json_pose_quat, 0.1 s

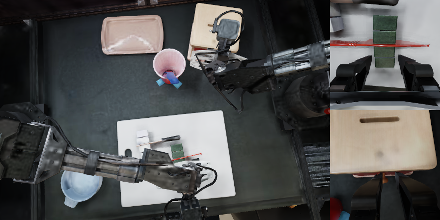R 167 -192 91, 61 -19 -77, -29 -96 0, 20. L -170 -41 42, 1 0 -100, 9 -100 0, 52. Camera -111 -7 714, 19 -1 -98, -12 -99 -1
{"right": {"position": [0.167, -0.192, 0.091], "rotation": [0.051, 0.930, -0.136, 0.338], "gripper": 0.020}, "left": {"position": [-0.170, -0.041, 0.042], "rotation": [0.001, 0.999, 0.043, 0.005], "gripper": 0.052}}

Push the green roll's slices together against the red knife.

{"right": {"position": [0.159, -0.189, 0.097], "rotation": [0.051, 0.929, -0.136, 0.339]}, "left": {"position": [-0.171, -0.040, 0.050], "rotation": [0.001, 0.999, 0.042, 0.005]}}
